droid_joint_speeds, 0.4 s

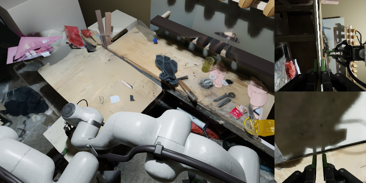R joints 68 48 -4 -84 -3 131 -56, 316 338 34, 7 -5 -100, 82 58 3, 11. L joints 63 64 24 -127 -69 69 107, 195 501 -22, 85 -53 5, -3 3 100, 4. Camera -1 52 1046, 48 1 -88, -3 -100 -2

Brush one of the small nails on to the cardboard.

[-0.11, 0.26, -0.01, 0.45, -0.26, -0.14, -0.59, 0.87, 0.00, 0.00, 0.00, 0.00, 0.00, 0.00, 0.00, 1.00]
